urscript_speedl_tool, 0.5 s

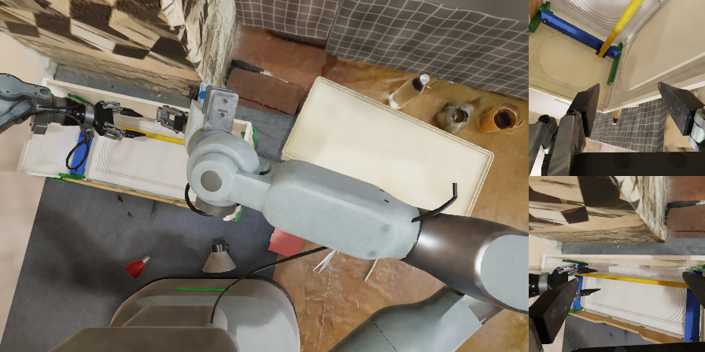R -168 618 195, -36 78 51, 89 45 -4, 101. L -366 819 218, 68 73 1, -27 24 93, 60. Camera 1137, -2 100 9, 100 2 0

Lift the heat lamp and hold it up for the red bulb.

speedl(in_tool([0.000, 0.000, 0.000, 0.00, 0.00, 0.00]), a=5) # right
rq_move(0) # right
speedl(in_tool([0.021, -0.083, 0.029, -0.03, -0.31, -0.63]), a=5) # left
rq_move(103) # left
